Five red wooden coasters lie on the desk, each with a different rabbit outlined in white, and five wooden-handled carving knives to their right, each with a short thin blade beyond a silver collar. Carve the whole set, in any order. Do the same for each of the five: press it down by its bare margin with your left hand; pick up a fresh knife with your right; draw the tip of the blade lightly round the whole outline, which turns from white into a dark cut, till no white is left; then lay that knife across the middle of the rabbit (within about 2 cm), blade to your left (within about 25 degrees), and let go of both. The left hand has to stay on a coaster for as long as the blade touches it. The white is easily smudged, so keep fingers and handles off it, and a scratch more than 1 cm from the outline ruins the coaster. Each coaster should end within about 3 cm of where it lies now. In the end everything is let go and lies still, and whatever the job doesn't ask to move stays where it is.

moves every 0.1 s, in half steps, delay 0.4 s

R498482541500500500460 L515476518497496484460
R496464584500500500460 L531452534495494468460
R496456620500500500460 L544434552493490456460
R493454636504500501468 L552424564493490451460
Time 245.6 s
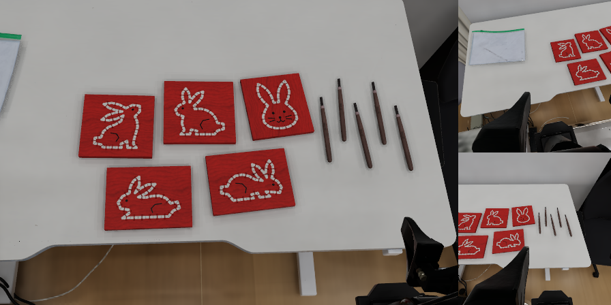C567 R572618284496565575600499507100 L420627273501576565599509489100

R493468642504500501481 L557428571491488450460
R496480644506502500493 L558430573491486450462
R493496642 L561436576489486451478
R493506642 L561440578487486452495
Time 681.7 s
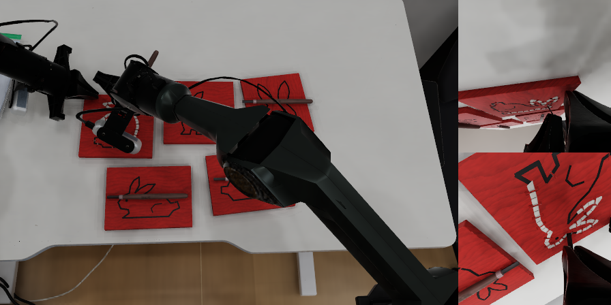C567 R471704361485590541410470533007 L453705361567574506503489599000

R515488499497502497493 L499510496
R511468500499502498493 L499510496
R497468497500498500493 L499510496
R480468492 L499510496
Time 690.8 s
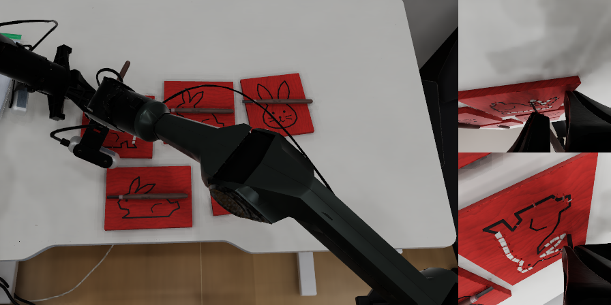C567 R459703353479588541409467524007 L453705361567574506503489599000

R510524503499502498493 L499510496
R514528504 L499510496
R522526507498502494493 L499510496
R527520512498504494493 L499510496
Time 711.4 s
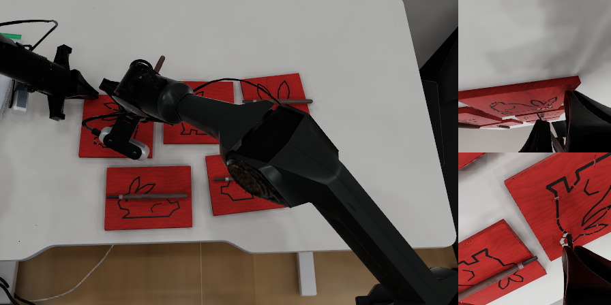C567 R476702355491592537408477533007 L453705361567574506503489599000

R512518511499504503493 L499510496
R517514513 L499510496
R517512513498504501493 L499508496
R515512514 L499508496
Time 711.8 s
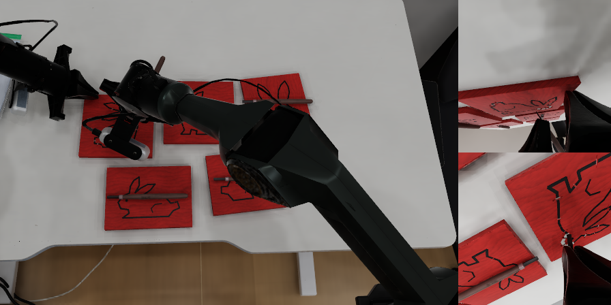C567 R476703356491593537408478533007 L453705361567574506503489599000

R516512516 L499510496
R516512516498504501493 L499510496
R510510518 L499510496
R502508518501504502493 L499510496
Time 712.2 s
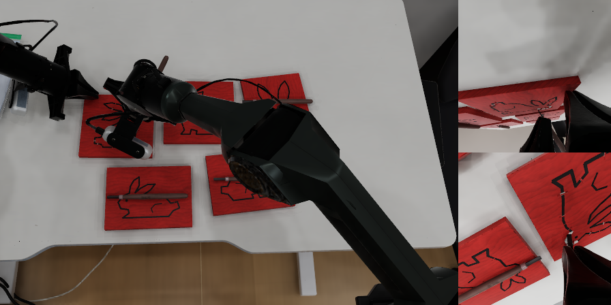C567 R477703357491592537409477534007 L453705361567574506503489599000

R497508516 L499510496
R499510515501502504493 L499510496
R501510515 L499510496
R502510516501502504493 L499510496
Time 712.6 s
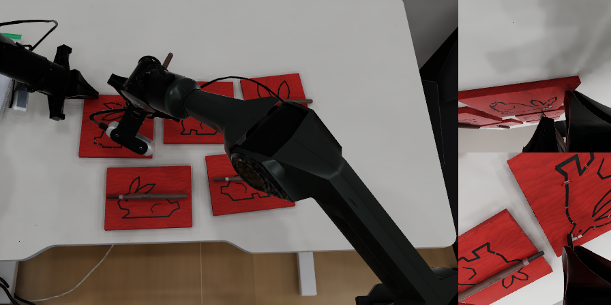C567 R479703359491592537410477536007 L453705361567574506503489599000

R499510515 L499510496
R500510513 L499510496
R500508511 L499510496
R498506507 L499510496
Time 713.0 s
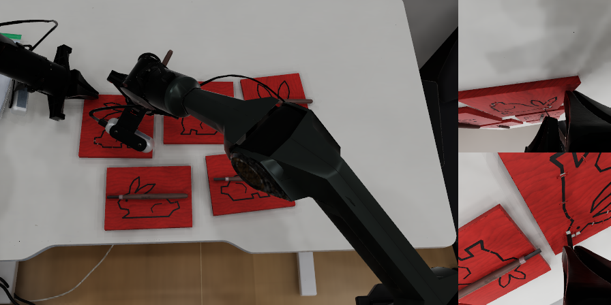C567 R478703360491592538410476536007 L453705361567574506503489599000

R494494506 L499510496
R491480503502500506493 L499510496
R492486503 L499510496
R495494504 L499510496
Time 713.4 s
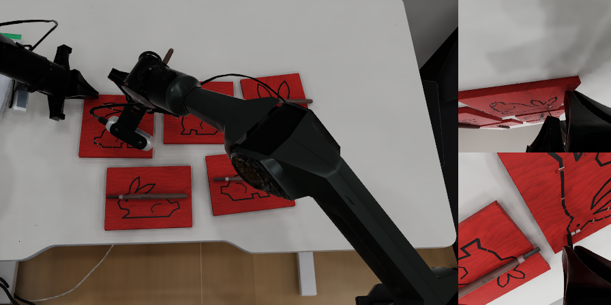C567 R478703361490592539410475537007 L453705361567574506503489599000

R494500506 L499510496
R496500506 L499508496
R496502506 L499510496
R496502506 L499510496
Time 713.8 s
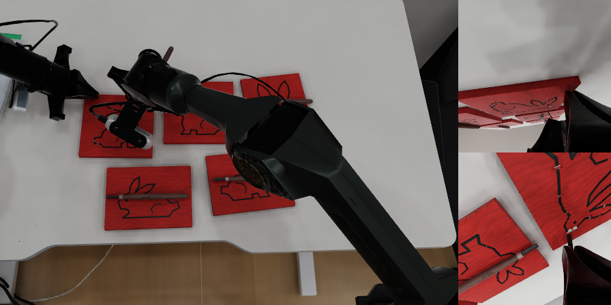C567 R478702361490592539410475537007 L453705361567574506503489599000

R495502504 L499510496
R497502503 L499510496
L499510496
L499510496
L499510496
L499510496
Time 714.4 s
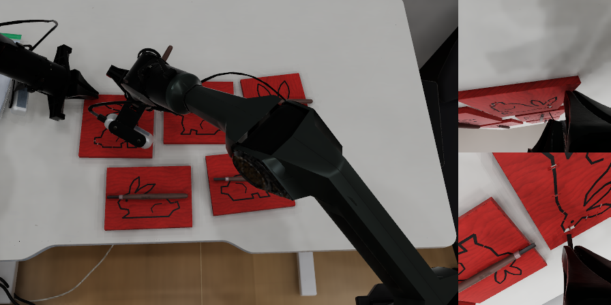C567 R478702362489591540411474536007 L453705361567574506503489599000

L499510496
L499510496
L499510496
R503512501 L499510496
R501522502499500498493 L499510496
R497524499 L499510496
R494518500 L499510496
R492512494 L499510496
R490512491499498498493 L499510496
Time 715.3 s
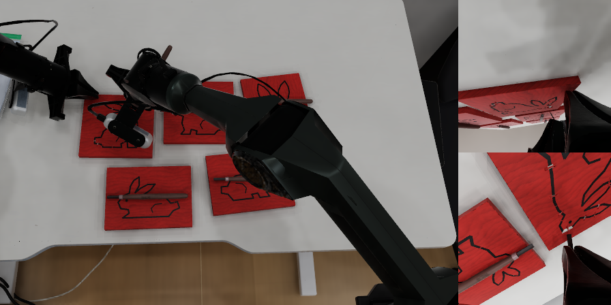C567 R477702362488591540411473536007 L453705361567574506503489599000

R493512492 L499510496
R492512490 L499510496
R490512489499498498493 L499510496
R490512489 L499510496
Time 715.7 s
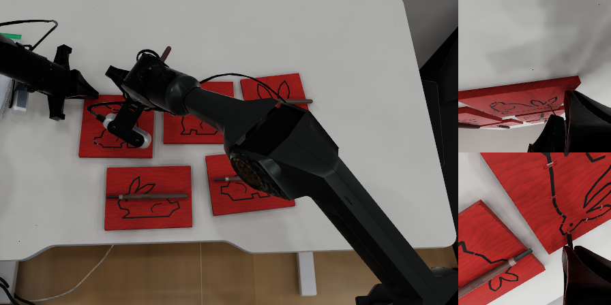C567 R476704363488591540411472536007 L453705361567574506503489599000

R490512489 L499510496
R491512486499496498493 L499510496
R495510487 L499510496
R496510489 L499510496
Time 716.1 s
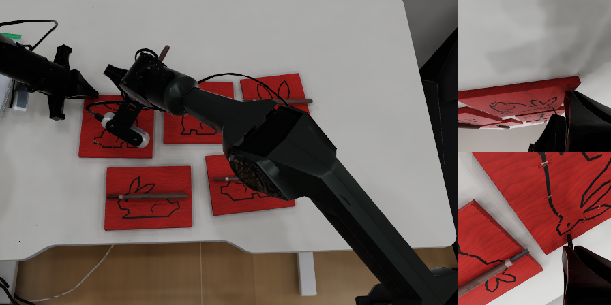C567 R475704363487590541411471536007 L453705361567574506503489599000

R499494490 L499510496
R499480492500498500493 L499508496
R498466484 L499510496
R496452476500496500493 L499510496
